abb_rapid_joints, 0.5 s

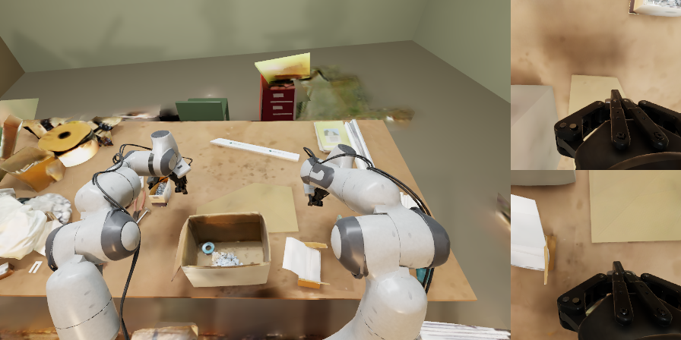R joints 2 14 -8 -119 20 130 74, 588 -315 174, 4 24 -97, 100 -7 3, 0. L joints 14 36 -22 -85 10 117 82, 701 258 173, -3 -6 -100, 100 -4 -3, 0. Camera -90 -39 1121, 69 -3 -72, -7 -100 -2
T_ROB_R: MoveAbsJ [2.1,13.5,-7.7,-118.6,20.2,130.5,74.3], vmax, fine, tool0;
T_ROB_R: g_MoveTo 0.4;
T_ROB_L: MoveAbsJ [14.1,36.0,-22.4,-85.1,10.0,116.5,81.8], vmax, fine, tool0;
T_ROB_L: g_MoveTo 0.4;

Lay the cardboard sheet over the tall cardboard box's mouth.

T_ROB_R: MoveAbsJ [6.3,44.2,-8.1,-87.5,10.0,130.1,84.2], vmax, fine, tool0;
T_ROB_R: g_MoveTo 0.1;
T_ROB_L: MoveAbsJ [11.5,45.4,-18.6,-88.9,14.0,130.9,79.1], vmax, fine, tool0;
T_ROB_L: g_MoveTo 0.0;
